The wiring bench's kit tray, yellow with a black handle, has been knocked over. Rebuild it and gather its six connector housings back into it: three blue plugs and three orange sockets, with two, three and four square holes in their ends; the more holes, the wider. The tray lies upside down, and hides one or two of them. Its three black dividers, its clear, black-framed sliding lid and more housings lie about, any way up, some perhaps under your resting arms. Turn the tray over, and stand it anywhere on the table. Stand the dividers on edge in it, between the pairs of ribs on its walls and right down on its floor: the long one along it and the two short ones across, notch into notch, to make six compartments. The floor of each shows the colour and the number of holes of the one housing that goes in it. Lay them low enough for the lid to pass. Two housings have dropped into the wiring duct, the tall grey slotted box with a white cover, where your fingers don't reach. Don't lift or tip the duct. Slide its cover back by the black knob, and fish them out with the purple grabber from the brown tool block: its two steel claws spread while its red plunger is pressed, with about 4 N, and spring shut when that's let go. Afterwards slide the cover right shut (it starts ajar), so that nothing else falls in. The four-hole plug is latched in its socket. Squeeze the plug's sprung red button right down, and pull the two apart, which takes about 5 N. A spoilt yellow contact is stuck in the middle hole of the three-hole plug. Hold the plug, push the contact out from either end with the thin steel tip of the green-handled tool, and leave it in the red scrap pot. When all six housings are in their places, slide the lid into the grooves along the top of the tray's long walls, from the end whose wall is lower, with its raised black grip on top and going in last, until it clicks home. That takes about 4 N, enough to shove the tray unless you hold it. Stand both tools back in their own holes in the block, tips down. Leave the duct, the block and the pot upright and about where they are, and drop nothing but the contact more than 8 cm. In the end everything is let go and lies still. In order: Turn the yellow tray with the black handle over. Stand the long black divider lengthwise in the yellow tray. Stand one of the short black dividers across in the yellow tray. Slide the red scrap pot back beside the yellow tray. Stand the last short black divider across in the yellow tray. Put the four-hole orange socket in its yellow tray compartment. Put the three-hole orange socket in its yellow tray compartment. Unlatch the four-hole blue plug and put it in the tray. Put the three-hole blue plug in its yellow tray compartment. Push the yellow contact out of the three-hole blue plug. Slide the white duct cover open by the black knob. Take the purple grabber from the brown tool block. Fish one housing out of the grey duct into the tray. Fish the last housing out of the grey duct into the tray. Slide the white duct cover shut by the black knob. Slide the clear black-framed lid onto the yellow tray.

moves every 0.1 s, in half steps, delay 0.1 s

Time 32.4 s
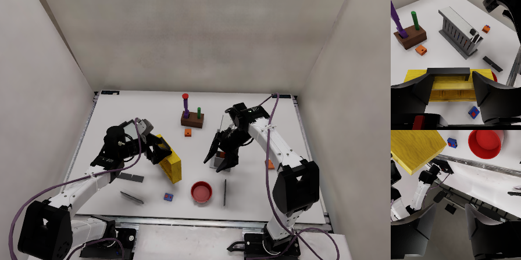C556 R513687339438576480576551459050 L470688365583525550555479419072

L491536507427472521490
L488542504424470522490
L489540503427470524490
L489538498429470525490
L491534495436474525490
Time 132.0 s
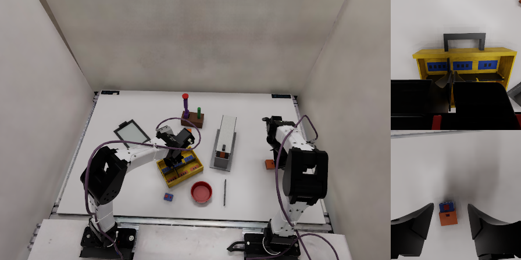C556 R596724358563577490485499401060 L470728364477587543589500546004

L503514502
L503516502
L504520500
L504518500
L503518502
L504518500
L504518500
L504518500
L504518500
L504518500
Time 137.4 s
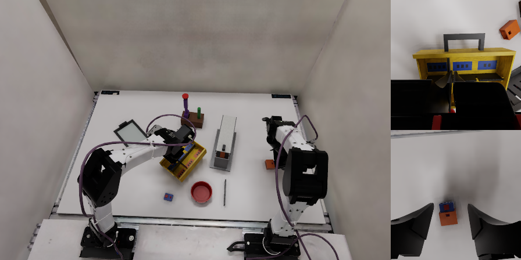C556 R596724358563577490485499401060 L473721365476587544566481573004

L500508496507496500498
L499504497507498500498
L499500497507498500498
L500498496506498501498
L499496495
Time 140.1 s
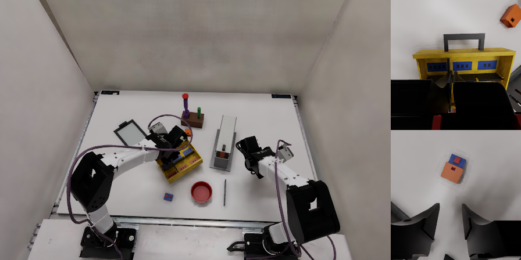C556 R569724354557571542545516412037 L468722367485584551587487548004

R385472517538424488487 L491504511493552508498
R383472516538426488492 L491504511494552506498
R379468516538424490487 L493504512494550506498
R376464516540424491492 L493504512495550504498
R373462513541424494488 L496506514496546502498
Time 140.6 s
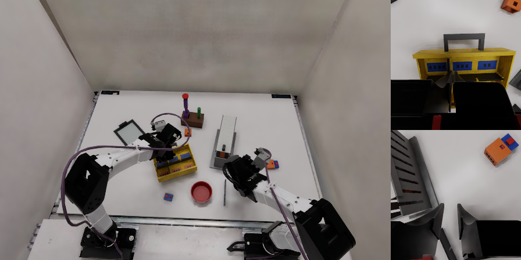C556 R548723352531559575582523448019 L464722368492585552597494525004

R367460508541422494493 L497510512496542502498
R360460504540418499491 L501516510497532501498
R355458501540416499500 L505520510499524497498
R355460497540414499492 L508524510499516495498
R353462493539412498500 L508526510499510495498
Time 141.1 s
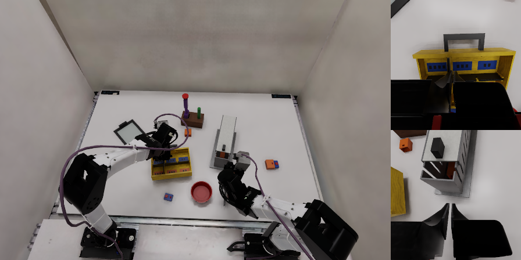C556 R528721351495544590597523494001 L462724369497586551600498508004

R352462486539410498500 L508528507497508493498
R352460483539408500500 L507534504496508495498
R351462476539408500500 L505534503496506495498
R354464471539406500500 L505528503495506497498
R355460469539408500500 L508522507496506495498
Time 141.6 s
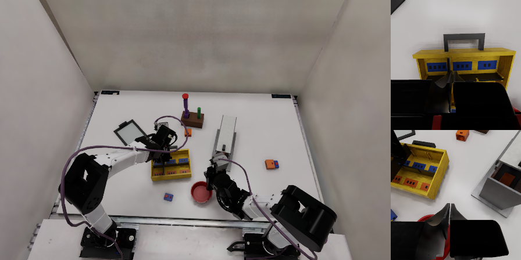C556 R507723349455535582589514543000 L462726369499585552600498506004

R355454473540410503500 L508520507495506497498
R365444484537422508500 L507520504495506497498
R379444488533432511500 L507522504493506496498
R404454493526452511500 L505520503495504497498
R420464501521466512500 L503516502495504497498
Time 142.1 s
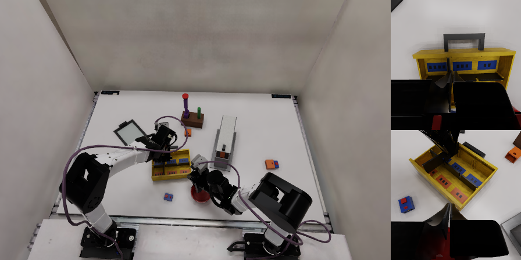C556 R488723346427530561565503576000 L463728369500586552600496505004

R435474507516478512500 L503506499
R440480511513484513500
R442482512513486513500
R442482512512486514500
R451476508512488514500
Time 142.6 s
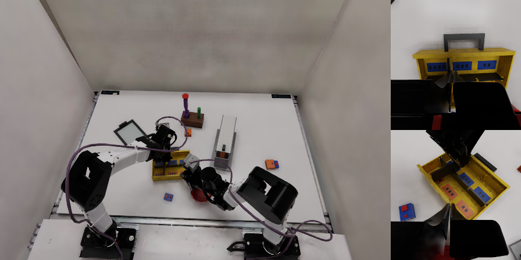C556 R481726349423529557559501580000 L463729370502587550600495503003

R462476501512488512500
R471476494508488510500
R474476493508488510500
R474476493508488510500
R474476493508488510500
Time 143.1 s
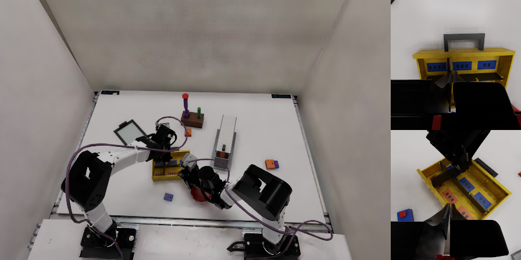C556 R479726350422527556559501581000 L463729370502587550600495503004

R475476494508490510500
R480478498508494507500
R488482500506496506500
R496488502
R501496503
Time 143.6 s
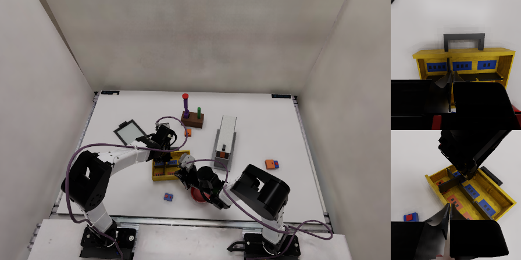C556 R475723349418522553554501584000 L463729370502587550600495503004

R503500502
R505502503
R505504503
R503504502
R503504502
R503504502
R503504502
R503504502
R502504501
R503504499
R503504499
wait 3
R501506498
R502508501500502500500
R502512501
R502516501
R503514502
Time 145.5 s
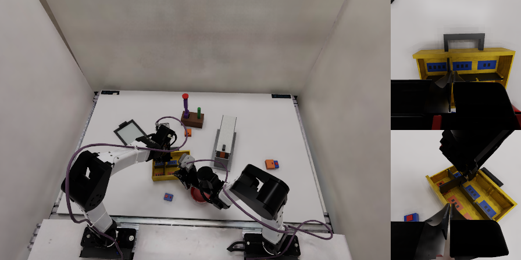C556 R475724349418522553554501584000 L463729369502587550600495503004

R502508504
R501504505504504505500
R502506504504504505500
R505512503
R508516502500504500500
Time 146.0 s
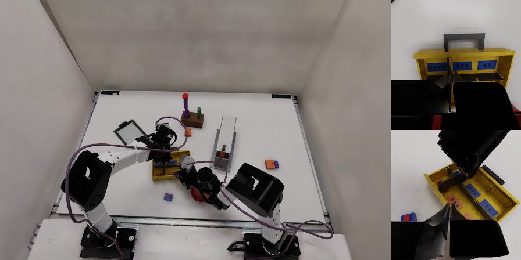C556 R475726349418521553554500584000 L463729369502587550600495504004

R509516501
R510516499
R510516499
R510516499
R510516499
R510516499
R510516499
R508516498
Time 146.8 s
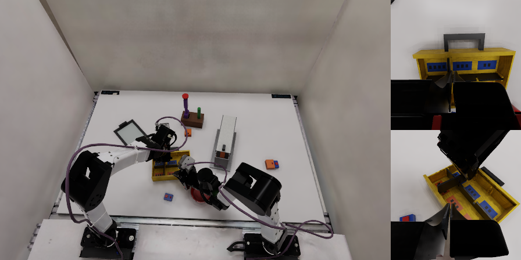C556 R475726350418519553554500584000 L463729369502587550600496504004

R507516497
R507516497
R507516497
R507516497496502495500
R507516497496500495500
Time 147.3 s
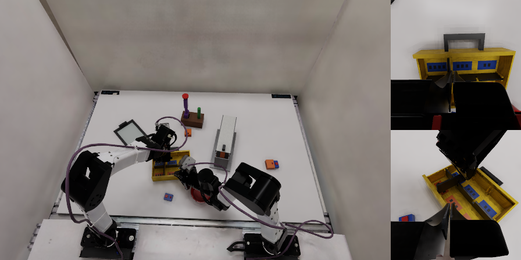C556 R475726350418518554555500583000 L463729369502587550600496504004

R505516499496500495500
R505516499
R503514495
R503514495
R503514495
R505514496 L501500498501500505498
R505514496 L502500497500500512498
R505514496 L502498497502500515498
R503514495 L498496499502498520498
R503514495 L500498500502498520498
R503514495 L500498500499498521498
R505514496 L502504501499498521498
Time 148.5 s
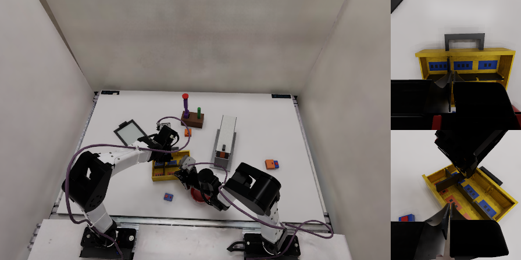C556 R475726350418518554555500583000 L463727369497585552600501504004

R505514496 L503508502499498521498
R505514496 L505514503500498512498
R503514495 L506516506500498504498
R503514495 L506516506499498497498
R503514495 L506514506500498493498
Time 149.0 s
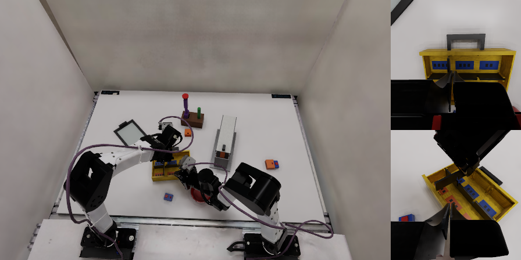C556 R475726350418518554555500583000 L463726369492584553600507504004

R503514495 L509514505502500489498
R505514496 L510514503502500485498
R504514498 L507512504503500483498
R505514496 L509508505502500480498
R503514495 L510508503502500480498
R503514495 L510508503503500483498
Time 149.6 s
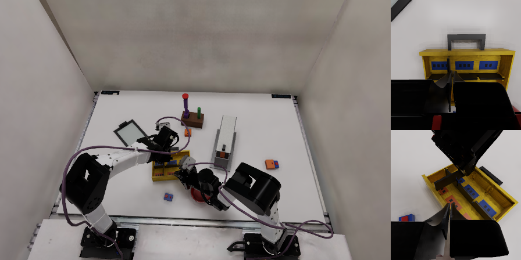C556 R475726350418518554555500583000 L462726369497584554600501505004

R503514495 L511508502502500489498
R503514495 L512508500503500495498
R503514495 L512510500502500501498
R505514496 L512508500501500505498
R504514498 L511508502502500508498
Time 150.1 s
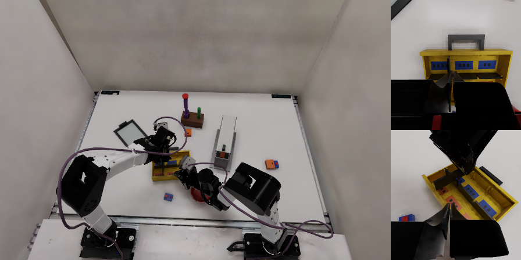C556 R475726350418518555555500583000 L462726369499583555600497506004

R504514498 L513506501503500511498
R503514495 L514506504502500508498
R503514495 L514506504
R503514495 L512508503
R503514495 L512510503
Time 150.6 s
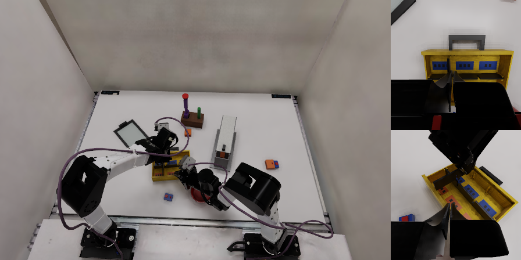C556 R475726350418518555555500583000 L462725369496582557600501506004

R503514495 L514510504
R503514495 L514510504
R502514497 L512510503
R504514498 L508510502
R505514496 L501506503
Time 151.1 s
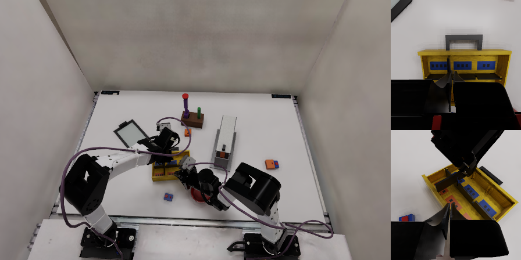C556 R475726350418518555555500583000 L463726369496582557600501505004

R503514495
R503514495
R503514495
R502514497
R502514497
R503514495 L501498503501498498498
R502514497
R502514497
R502514497 L500502500
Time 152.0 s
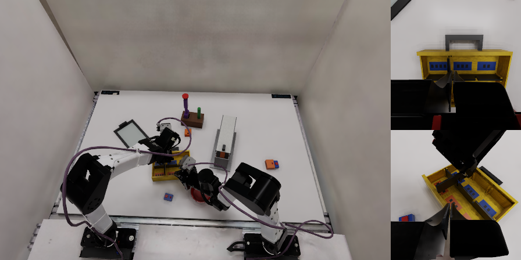C556 R475726350418518555556500583000 L463726369495582556600502506004

R503514495 L500506500
R503514495 L498510499499498502498
R502514497 L498514499
R502514497 L498512499
R502514497 L500508500
R502514497 L500504500
R502514497
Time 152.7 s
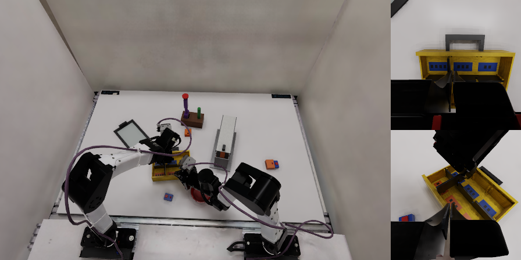C556 R475726350418518555556500583000 L463728369494583556600502507004

R502514497
R503514495
R503514495
R502514497
R502514497
R502514497
R503514495
R503514495 L499502497
R503514495 L499502497
R503514495 L499502497
R502514497 L499502497
R503514495 L499504497497502501498
R502514497 L499506497
R503514495 L499506497
R502514497 L499506497
R503514495 L499506497
R503514495 L499506497
R503514495 L499504497
R503514495 L499504497
R503514495 L499502497
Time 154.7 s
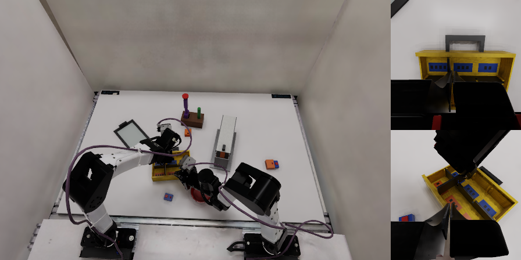C556 R475726350418518555556500583000 L463728369494583556600503507004

R502514497 L499502497
R503514495 L499502497
R503514495 L499502497
R503514495
R502514497
R502514497
R503514495
R503514495 L498504503502498497498
R503514495 L500508507506498494498
R503514495 L499512506504498493498
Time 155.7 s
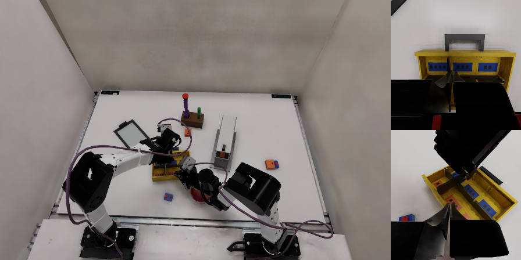C556 R475726350418518555556500583000 L463729369495583556600502506004

R502514497 L501512505504498493498
R502514497 L500510504
R503514495 L498512503501498498498
R502514497 L500508504
R503514495 L500506504
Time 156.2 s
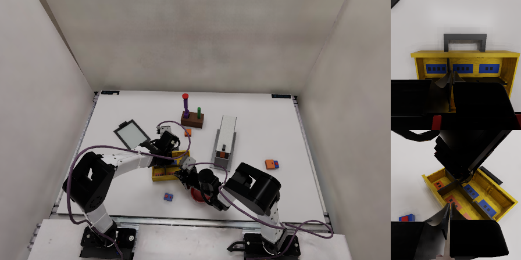C556 R475726350418518555556500583000 L463731369496582557600500506004

R502514497 L498502503
R503514495
R502514497
R502514497
R503514495
R503514495
R503514495
R503514495
R503514495
R502514497
R502514497
R502514497 L502504501
R502514497 L502510501501500498498
R503514495 L503516499
R503514495 L501520498498500499498
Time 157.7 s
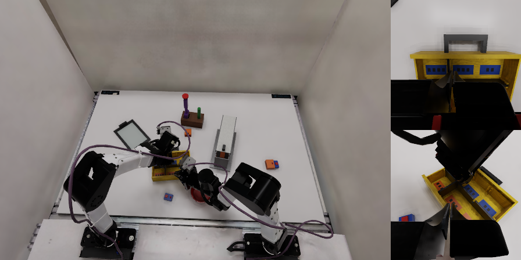C556 R475726350418518555556500583000 L463732369496582557600500507004

R502514497 L501516498
R502514497 L503510499
R502514497 L503508499
R503514495 L501508498
R502514497 L501508498
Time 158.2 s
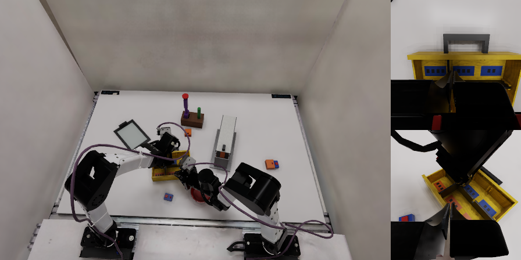C556 R475726350418518555556500583000 L463734369496582557600500506004

R503514495 L501506498
R502514497 L501506498
R502514497 L501506498
R502514497 L501506498
R502514497 L501506498
R502514497 L501506498498500499515
R502512497 L501506498498500499515
R502512497 L501506498498500499514
R502512497
R502512497 L499490502
R502512497 L499490502
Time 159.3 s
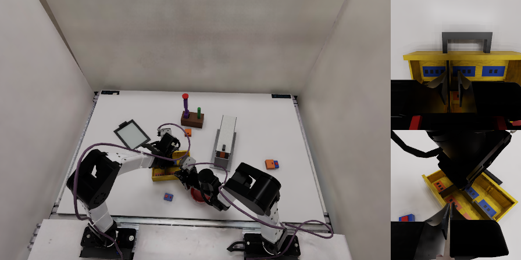C556 R475726350418518555556500583000 L463736369497583555600500506018

R502512497 L499492502
R502512497 L499492502
R502512497 L499492502
R502512497 L500492500
R502512497 L501492503
R502512497 L502492501
R502512497 L502492501
R502512497 L502494501
R502512497
R502512497
R502512497
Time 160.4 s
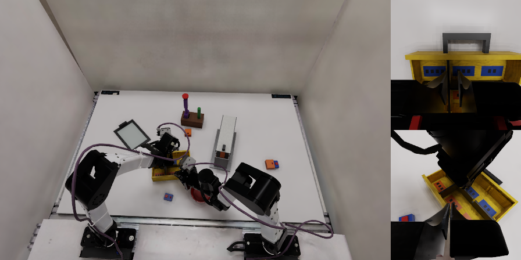C556 R475726350418518555556500583000 L463735369497583556600499507018

R502512497
R499500497 L500478500
R499490497496500495500 L499456502499502502500
R498472499498500499500 L499432497497506501500
R498458499 L504412498497510501500
R511456493 L502416497492522498500
R522452487 L496434488483536497500
R539458477495504501500 L490462482478542498500
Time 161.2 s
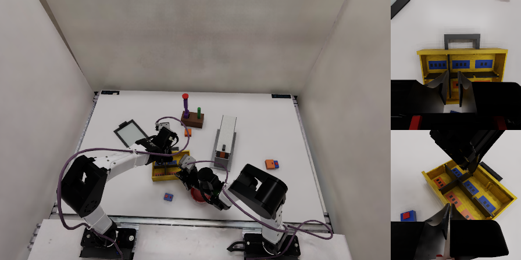C556 R477726349420524554556501583000 L463723369500583556600497503018

R551462473486508501500 L489476479478546498500
R560466473473518498514 L494480475481560493500
R555448482468526502508 L496476472483572485500
R555442486463538503509 L488474469490580478500
R562456486454544498500 L482480464493584473500
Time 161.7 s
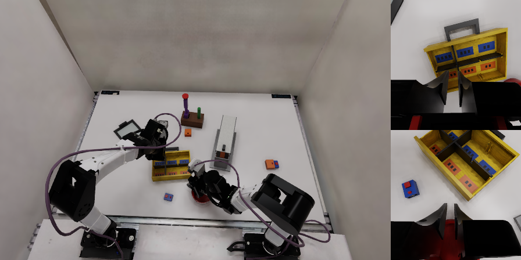C556 R491730340429546553563508577009 L459719366517588545598492479018

R565464485452550494507 L479494457498580473500
R566470488451554492506 L484502457499576474500
R566472488455556489510 L494504464506568475500
R566470488458558489506 L502500469511562474500
R564466490463562487510 L504498470520562470500
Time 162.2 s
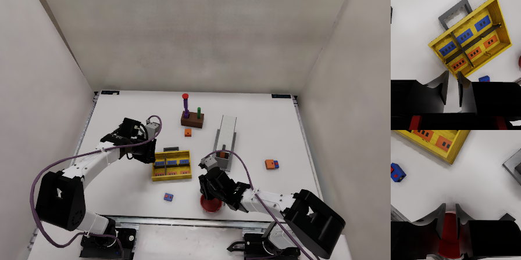C556 R507731333454573551584518550017 L451717362542584535583480448018

R559458496469564489506 L502492473531564465500
R555454498477566488505 L498490476544566459500
R556456501479566488500 L496488476555570456500
R551458505487564487500 L495492478563568454500
R548462510492560486500 L492494481570564453500
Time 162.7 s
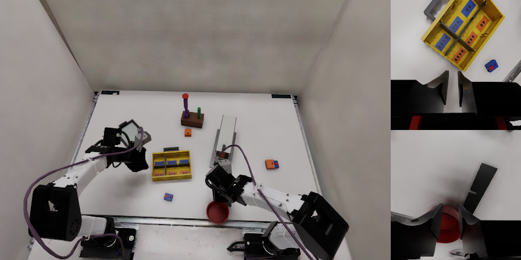C556 R524732325488592539599507513025 L446718356564570532562477425018

R526466518499548490500 L494506482573554456500
R509468528507536497500 L494514482574546458500
R486466538513524506500 L500516481558532465500
R473464545520516514500 L502516485544522470500
R464462548522510518500 L510504492530518478500
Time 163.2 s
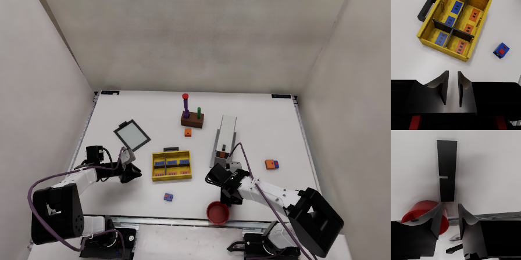C556 R534732320511595528599491491025 L439724351581545536543494410018

R460462551524508519500 L514494497520514482500
R457462551524506519500 L517488499515514486500
R456462553524504519500 L516488496508510486500
R459466548524504519500 L516492493506510487500
R468476537519502516500 L515494490503508488500
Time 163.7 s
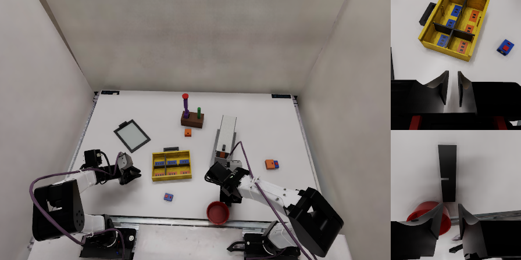C556 R533730323511595530599493488025 L439725352584539537540501408018

R478484524513502513500 L513496489501508487500
R485490517509500508500 L510496492499506490500
R492496509504500505500 L508496495500504493500
R495498504 L504496498
hold
